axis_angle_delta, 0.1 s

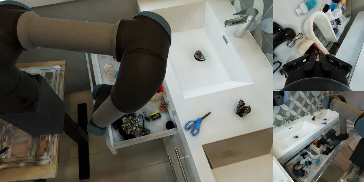R 469 162 -164, 36 51 -79, 45 65 62, 6. Camera 392 -331 787, 3 45 -89, 100 -6 0

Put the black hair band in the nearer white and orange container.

position: -0.1 -0.1 0.0; gripper: 2.1
